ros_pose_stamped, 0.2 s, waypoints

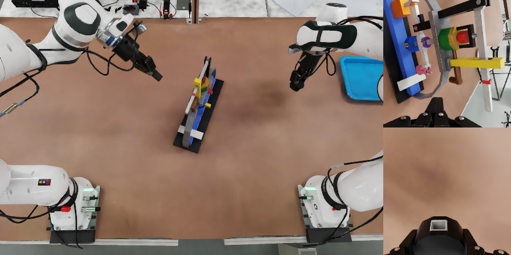R 480 -461 119, -34 5 -94, 49 -84 -22, 57. L 382 153 339, -36 -67 -64, -38 -53 76, 1. Camera -88 36 1046, 36 0 -93, -1 -100 0
right_pose: {position: {x: 0.4798, y: -0.4613, z: 0.1193}, orientation: {x: -0.946, y: -0.273, z: 0.159, w: 0.073}}
right_gripper: {position: 0.0573}
left_pose: {position: {x: 0.3821, y: 0.1531, z: 0.3385}, orientation: {x: 0.869, y: -0.259, z: -0.087, w: 0.413}}
left_gripper: {position: 0.0009}

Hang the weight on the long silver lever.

right_pose: {position: {x: 0.4193, y: -0.4019, z: 0.1557}, orientation: {x: -0.951, y: -0.228, z: 0.133, w: 0.163}}
right_gripper: {position: 0.0175}
left_pose: {position: {x: 0.4505, y: 0.1729, z: 0.3788}, orientation: {x: 0.849, y: -0.320, z: -0.099, w: 0.408}}
left_gripper: {position: 0.0424}
